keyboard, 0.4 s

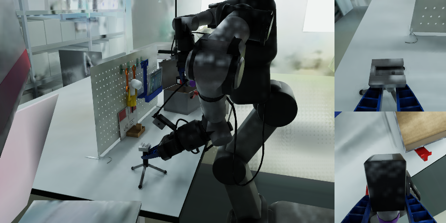R 107 358 1442, 6 100 5, 76 -8 65, 50. L -76 489 890, -85 50 19, 22 -1 98, 18. Camera 575, 0 34 94, 100 0 0

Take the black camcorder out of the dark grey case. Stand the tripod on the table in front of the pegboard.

R> a21 f18 s73 k4 q36 x43 L> x18
